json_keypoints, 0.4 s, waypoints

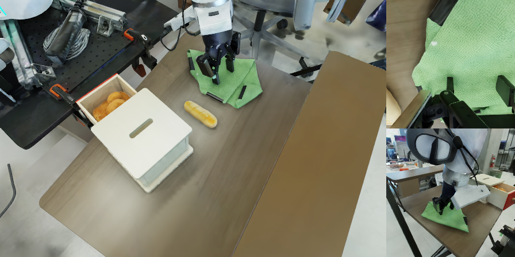R 571 217 16, 31 -3 -95, 3 100 -2, 57. Camera 803 -166 558, -30 34 -89, 75 67 0
{"arm": {"points": [534.3, 220.7, 130.1, 570.1, 178.4, 16.9, 572.6, 255.5, 15.2]}}

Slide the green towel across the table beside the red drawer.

{"arm": {"points": [594.9, 209.8, 107.7, 643.0, 168.8, -1.2, 647.5, 244.9, -1.1]}}
